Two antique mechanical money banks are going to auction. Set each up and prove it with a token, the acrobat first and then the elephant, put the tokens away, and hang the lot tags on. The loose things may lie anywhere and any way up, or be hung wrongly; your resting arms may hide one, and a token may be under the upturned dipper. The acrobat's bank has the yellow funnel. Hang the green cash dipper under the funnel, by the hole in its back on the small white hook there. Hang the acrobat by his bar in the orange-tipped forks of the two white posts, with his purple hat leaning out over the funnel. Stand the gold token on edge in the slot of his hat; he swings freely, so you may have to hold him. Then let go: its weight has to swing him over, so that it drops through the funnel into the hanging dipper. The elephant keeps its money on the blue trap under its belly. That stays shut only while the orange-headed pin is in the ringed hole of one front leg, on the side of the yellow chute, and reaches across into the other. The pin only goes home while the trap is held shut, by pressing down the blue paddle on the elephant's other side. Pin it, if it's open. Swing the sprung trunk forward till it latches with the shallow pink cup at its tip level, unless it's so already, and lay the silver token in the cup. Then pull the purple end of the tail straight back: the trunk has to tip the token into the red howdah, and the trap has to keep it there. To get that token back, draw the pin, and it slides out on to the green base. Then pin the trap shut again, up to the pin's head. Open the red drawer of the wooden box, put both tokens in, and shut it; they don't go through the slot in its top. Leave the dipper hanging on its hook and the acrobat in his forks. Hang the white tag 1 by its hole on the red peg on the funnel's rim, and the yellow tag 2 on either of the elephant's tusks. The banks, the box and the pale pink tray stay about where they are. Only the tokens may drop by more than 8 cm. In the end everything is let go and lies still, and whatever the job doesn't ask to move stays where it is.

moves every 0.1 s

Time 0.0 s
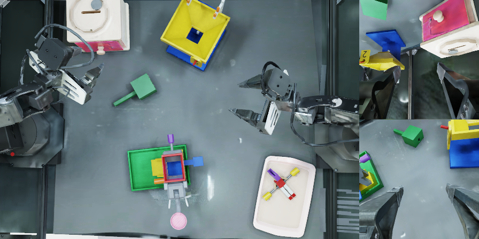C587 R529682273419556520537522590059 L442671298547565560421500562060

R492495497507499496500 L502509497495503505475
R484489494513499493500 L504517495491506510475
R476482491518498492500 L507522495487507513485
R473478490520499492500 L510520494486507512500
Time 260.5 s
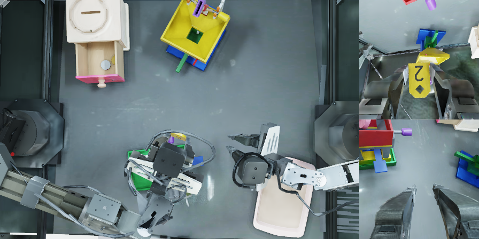C587 R525680246428563530512469594020 L495661250528565571406502535033

R496504488489494500500 L499503466496495500490
R496505488487493500500 L498504459495495500490
R498504491491495500500 L499504467497497500490
R499506490491495500500 L500504468497497500490
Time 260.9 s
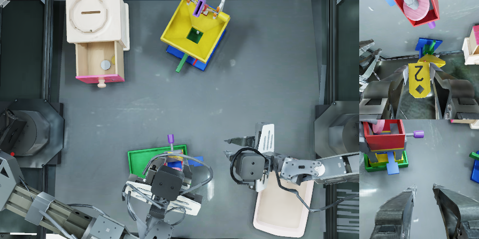C587 R523681242427566517506481598020 L493662239524568569405502530033

R499508488490494500500 L501504465496495500490
R499510486488492500500 L501505459495494500490
R500508491491495500500 L500504468496497500490
R500509489491495501500 L499506469497497500490
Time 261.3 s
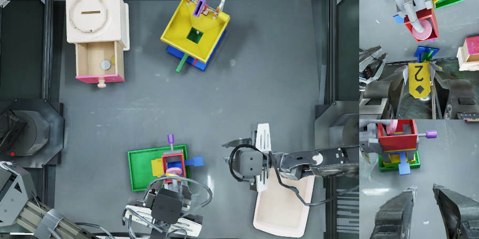C587 R522682239425566505500493600020 L493663227520572567403503526033

R499511487490494502500 L499508466496496500490
R498513485489492502500 L498511460495495500490
R499510489492494501500 L499508469496497500490
R499510489491495503500 L498512470497497500490
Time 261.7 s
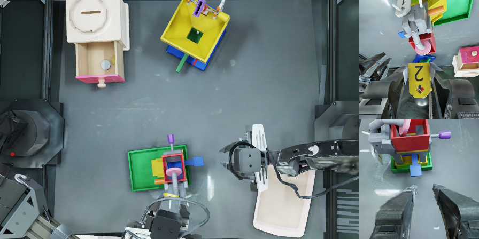C587 R521685235423564493493504600020 L491666216516575565402502522033

R499511486489495504500 L498515468496496500490
R498513484488494505500 L497519464496495500490
R499510488492496504500 L498514472497497500490
R498509488492497505500 L498519475497497500490
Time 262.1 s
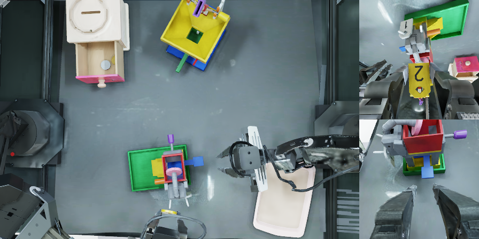C587 R520688231421558481487514598020 L490671206513577562402502518033

R498511486491498506500 L498526476497496500490
R497512484490497508500 L498531474496496500490
R499509489493498505500 L498523479497498500490
R499508488495498506500 L499525480497498499490
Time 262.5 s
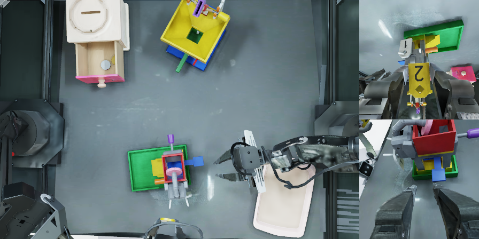C587 R518691227417550474483522596020 L488680199510579561401501514033

R498510487497498508500 L500531481497498499490
R498512484496498509500 L500538480497498500490
R500508486497499507500 L500527484
R499510484499499509500 L501526493498498499490
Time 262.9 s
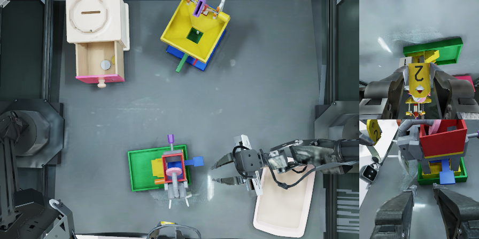C587 R516694223413541471480524595020 L488690193508580559401501513033

R498512482501499512500 L503526499498498498490
R499510484501499511500 L502524502
R499508485503500511500 L501515502
R499509487505501511500 L501508503
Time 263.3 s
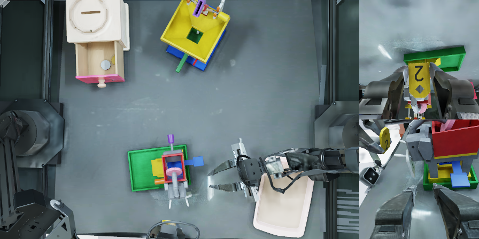C587 R515697218409531471477520595020 L488696193509581558401502513033

R500508487506501511500 L501505503
R500505489505501509500 L501504502
R499502492505501508500 L501503502
R498501493505501508500 L502503502
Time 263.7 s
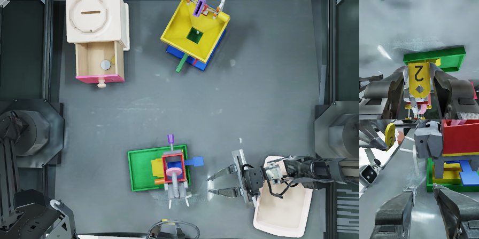C587 R514700214406523474476511597020 L488696193509581558401502513033

R499501492505501508500 L501503502
R499501492505501508500 L501503502
R499501491506501508500 L501503502
R500500494504501506500 L502503502
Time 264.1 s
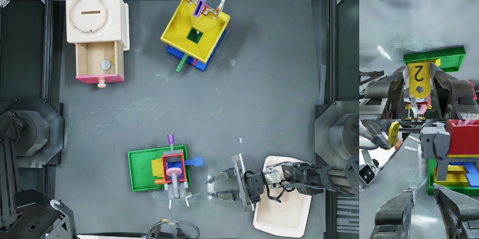C587 R513702212404518477477505597020 L488696193509581558401502513033

R501498496503500504500 L502502502
R502497499 L502503502
R501497500 L502503502
R502498499 L501502502
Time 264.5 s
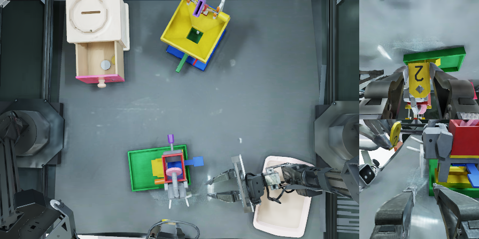C587 R513702211404516477477503597020 L488696193509581558401502513033

R502498500 L501503502
R502497500 L502503502
R502497500 L501503502
R502497500 L501503502
R502497500 L502502502
R502497500 L501503502
R502497500 L502502502
R502497500 L502502502
R502498499 L502503502
R502498500 L502503502
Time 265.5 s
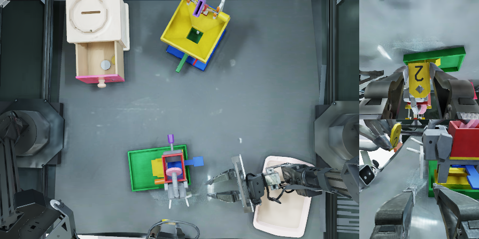C587 R513702211404515477477502597020 L488696193509581558401502513033

R502499499 L502503502
R502499499 L502503502
R502499499 L502503502
R502499499 L501502502
R502499499 L501501502
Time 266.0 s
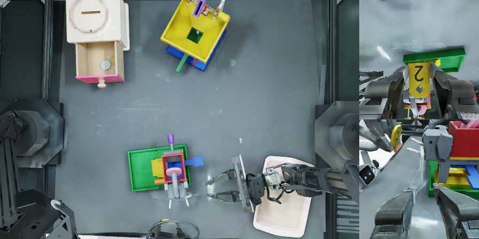C587 R513702211404515477477501597020 L488697193509581558401502512033

R502499499 L502500502
R502499499 L501500502
R502499500 L501500502
L501500502
L501500502
R502500500 L501500503
L501500502
hold
hold
L501500502
L501500502
L501500502
hold
L501500502
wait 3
L500501505500499502490
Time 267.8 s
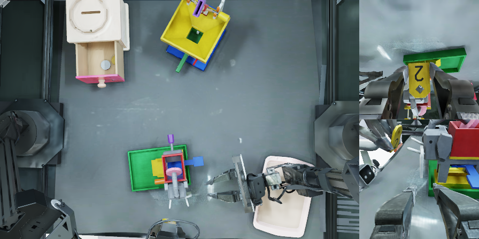C587 R513702212404515477477501597020 L488697193509581558401503512033

L499502508501500502490
L499503510502500503490
L499502506
L500500505
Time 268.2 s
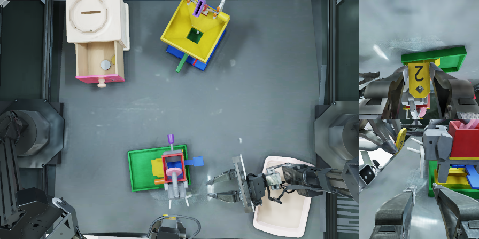C587 R513702211404515477477501597020 L488699196507581559401500511033

L499502507501501502490
L499502509501501503490
L500500507
L500498504
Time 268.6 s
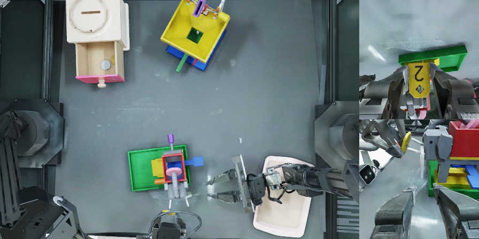C587 R513702211404515477477501597020 L487700198504580560401497511033

L500496501
L500495499
L500494499
L500495499
L500494499
L501494499
L501494499
L501494499
L501494499
L501494499
L500495499
L501494499
L501494500
L501494500
L501494500
L501494500
L501494500
L501494500
L501494500
L501494500
L501494500
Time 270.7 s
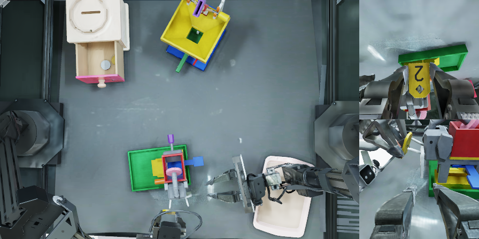C587 R513702211404515477477501597020 L487700198504580560401497511033

L500496500
L500498500
hold
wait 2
L501501504
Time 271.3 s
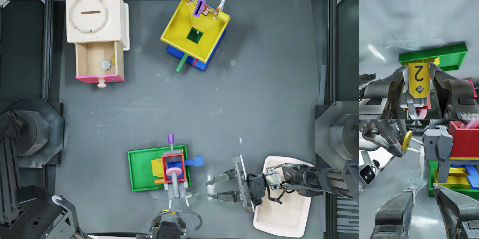C587 R513702211404515477477501597020 L487700199505580560401497512033

L502502508
L502502508
L502502509
L501502507
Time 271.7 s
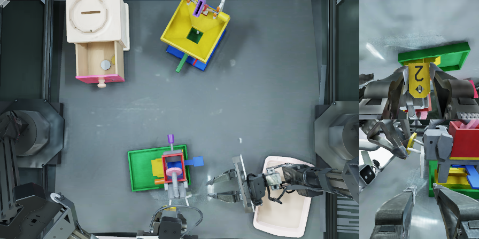C587 R513702211404515477477501597020 L488701201505580559401497512033

L501502508
L502502508
L501503509
L502503509
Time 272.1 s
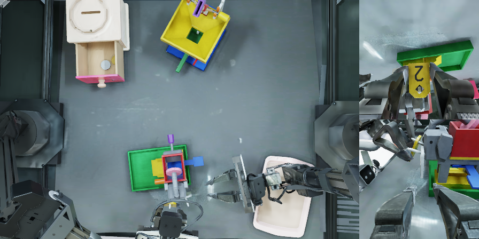C587 R513702211404515477477501597020 L488702204505580559401497512033

L501501506
L501500503
hold
hold
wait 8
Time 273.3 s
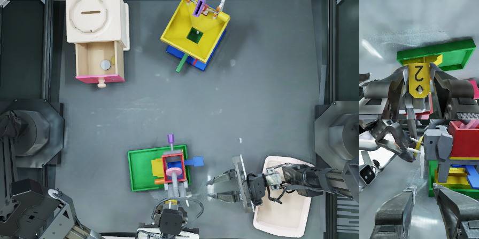C587 R513702211404515477477501597020 L488702205505580560401497512033

L500500500500500499514
L500500500500500499514
L500500500500500500512
hold
